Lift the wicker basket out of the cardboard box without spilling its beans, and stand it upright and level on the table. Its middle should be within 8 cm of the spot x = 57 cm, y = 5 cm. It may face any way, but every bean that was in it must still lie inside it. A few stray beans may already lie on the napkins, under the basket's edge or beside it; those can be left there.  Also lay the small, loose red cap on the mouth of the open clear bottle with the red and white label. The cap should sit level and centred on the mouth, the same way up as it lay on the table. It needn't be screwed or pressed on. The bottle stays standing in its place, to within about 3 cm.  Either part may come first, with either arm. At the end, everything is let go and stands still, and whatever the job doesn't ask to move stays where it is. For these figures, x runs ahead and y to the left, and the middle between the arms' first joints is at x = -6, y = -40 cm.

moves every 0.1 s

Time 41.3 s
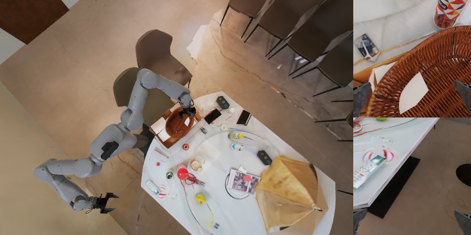C582 R380815127578557474470497405082e289750204 L522817294518582445406499467083e452712341

L487503504503503496460
L474505508506507492460
L461507511509511487462
L456507512512514483481
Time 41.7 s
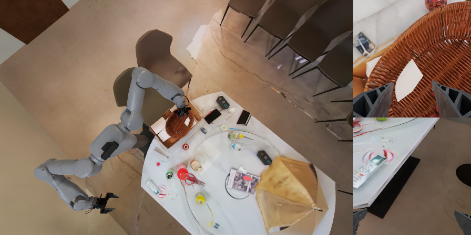C582 R380815127578557474470497405082e289750204 L512819298526584451404518481035e446706340

L454507511513516483492
L458506510513516482500
L459507510513515481500
L459508509513515482500
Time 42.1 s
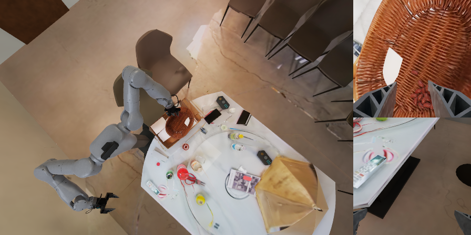C582 R380815127578557474470497405082e289750204 L496822302540583461413548512031e438698337

L457511510513515482500
L456513511513515482500
L456516510510512486500
L457519509508509490500
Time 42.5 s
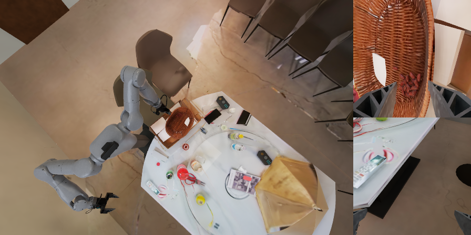C582 R380815127578557474470497405082e289750204 L480827307554577465434564539031e437698338

L474513505504504496500
L489505500
hold
hold
L509511495
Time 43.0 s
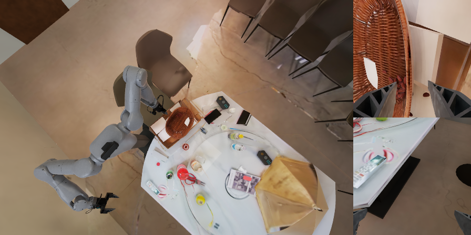C582 R380815127578557474470497405082e289750204 L476830308554577466435564541031e440702340

L518521490500499500500
L520524486
L518522485
L514517489
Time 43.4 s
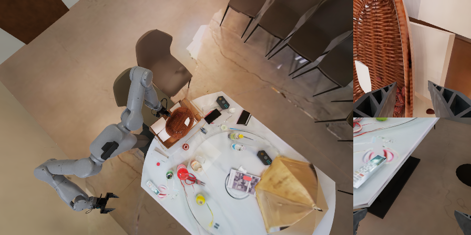C582 R380815127578557474470497405082e289750204 L483839303554577466435564541031e445712344

L510512492
L505507497
L502502498
hold
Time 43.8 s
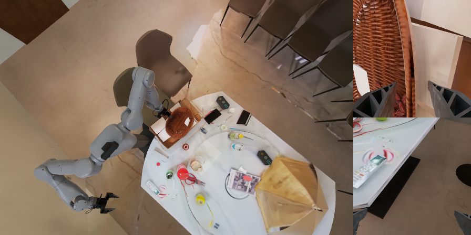C582 R380815127578557474470497405082e289750204 L485841302554577466435564541031e447715344

hold
hold
L501500500500499500469
L501500500500499500469
L500500500500500500484
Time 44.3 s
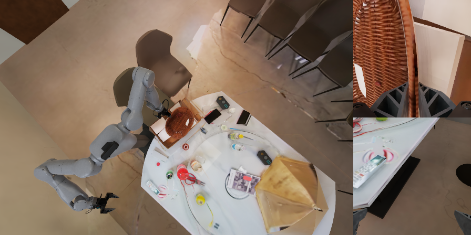C582 R380815127578557474470497405082e289750204 L485841302555577466435564540007e447715344

L499501500500500500494
L499500500500500500494
L499500500500500500494
L500493500
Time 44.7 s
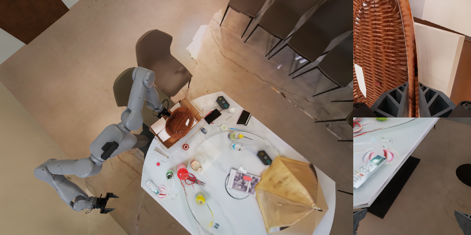C582 R380815127578557474470497405082e289750204 L485841302554577466435564540007e447714344

L500485500
L504475500
L506469501
L514472502
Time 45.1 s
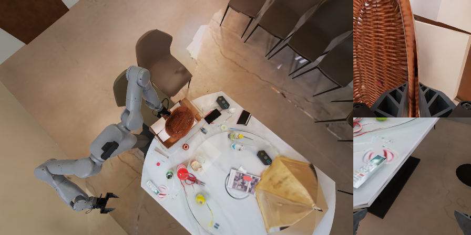C582 R380815127578557474470497405082e289750204 L486832302554577466434563540007e441706342

L521478503
L515487501
L507494500
L502498500
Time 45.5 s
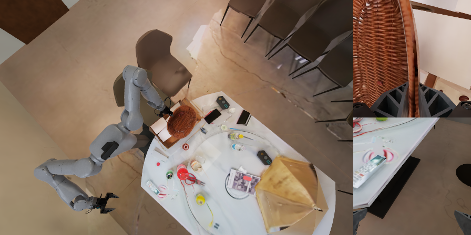C582 R380815127578557474470497405082e289750204 L490827302554577466435564541007e438702341

L501498500
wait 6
L512497500
L523493500
L540490499500502499494
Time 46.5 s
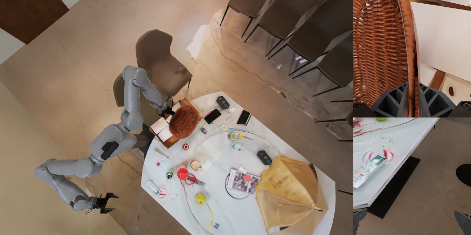C582 R380815127578557474470497405082e289750204 L496826302553577466434563540007e438703341

L549490497500503499494
L558492491500503498494
L560494485500503498494
L559496477500504498494
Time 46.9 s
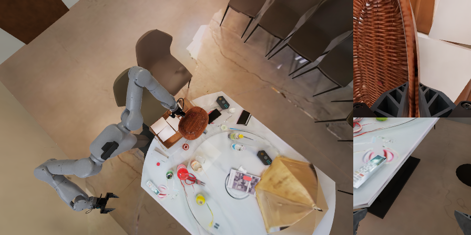C582 R380815127578557474470497405082e289750204 L518823299552578465436563543007e444709342

L557497471499504499494
L552500464499504499494
L549502459499504498494
L544507454499504499494
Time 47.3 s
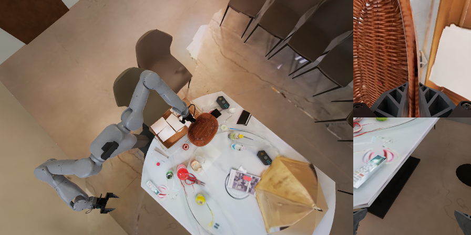C582 R380815127578557474470497405082e289750204 L538825285551577462438563547007e457722342

L541510452499503499494
L537514449499503499494
L533517448499503500494
L531521449498503500494
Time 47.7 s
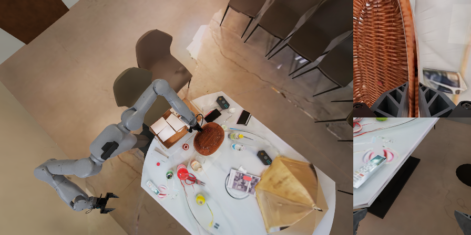C582 R380815127578557474470497405082e289750204 L552831265549577460441563550007e471740335

L530523449
L526526454
L523527456499501500494
L517525468
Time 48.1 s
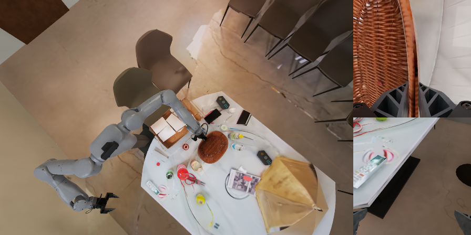C582 R380815127578557474470497405082e289750204 L562842248549577458442564550007e480756324

L512522476
L507520489
L502518496
L500515500
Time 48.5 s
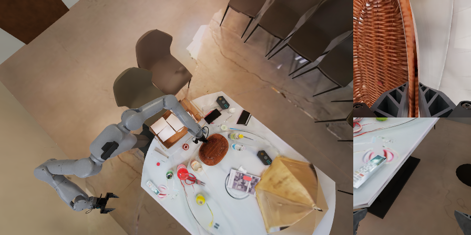C582 R380815127578557474470497405082e289750204 L564850244549577458442564550007e482763317

L500514500
L500507499
L499504500
L498503501
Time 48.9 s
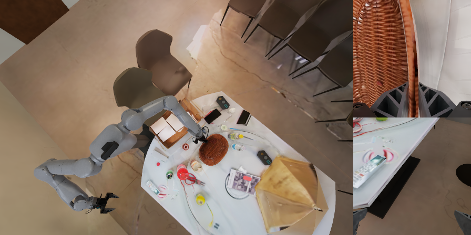C582 R380815127578557474470497405082e289750204 L565852244549576458442565550007e482764317

L498503501
L498503501
L498503501
L499502501
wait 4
L499501500500500500540
L499500500500500500539
L494488506500500500529
L488476511500500499509
